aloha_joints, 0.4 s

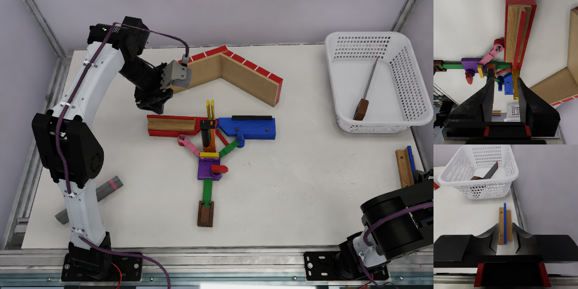R joints -75 79 19 30 -66 -27, 215 -523 82, 98 -10 -19, -10 -99 -1, 31. L joints -14 117 117 -83 29 76, 381 155 172, 0 -51 -86, 100 -4 2, 38. Camera -177 -14 929, 50 3 -87, 0 -100 -3
[-0.251, 2.038, 2.042, -1.440, 0.509, 1.330, 0.42, -1.305, 1.379, 0.340, 0.524, -1.152, -0.469, 0.35]

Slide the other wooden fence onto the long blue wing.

[-0.251, 2.038, 2.042, -1.440, 0.509, 1.330, 0.42, -1.315, 1.431, 0.318, 0.613, -1.174, -0.475, 0.34]
